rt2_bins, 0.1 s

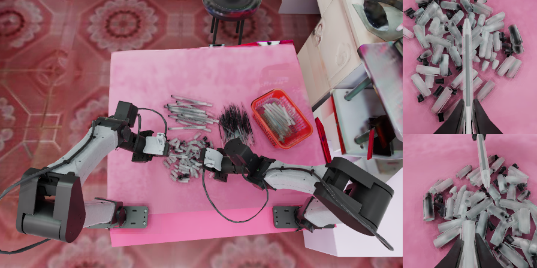R 169 30 46, 11 80 -59, 99 -14 0, 9. L 206 171 64, -8 -58 -81, -99 12 1, 9. Camera 0 40 862, 33 -1 -94, 0 -100 1

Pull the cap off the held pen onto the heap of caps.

0 127 128 128 128 128 128 255 128 128 128 128 128 128 255
